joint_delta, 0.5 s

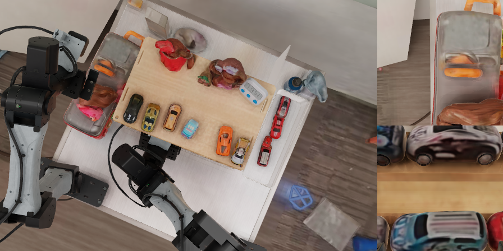R joints 69 99 42 3 55 48, 251 44 81, 89 2 -46, 3 -100 1, 63. L joints 13 76 97 -84 7 12, 274 273 313, 46 -2 -89, -1 -100 1, 97. Camera 181 -43 1567, 5 2 -100, 38 -93 0

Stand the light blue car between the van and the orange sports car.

R477518489555466459501 L500500500500500500501
